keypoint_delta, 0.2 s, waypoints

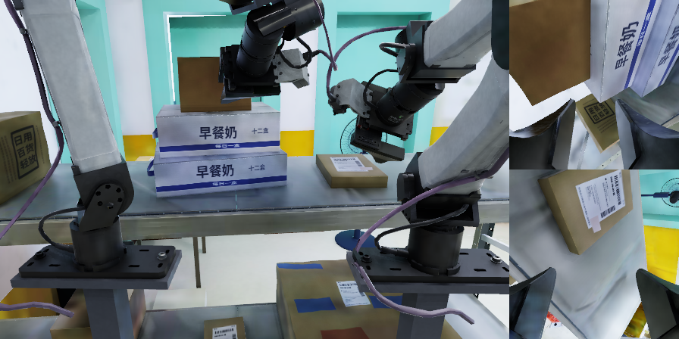R 257 153 679, -20 59 78, 25 -74 63, 86. L -55 50 676, -19 54 82, 11 84 -53, 42. Camera 280, 0 30 95, 100 1 0

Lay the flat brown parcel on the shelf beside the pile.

R502498495497502500508497503 L500500500500496502501504498
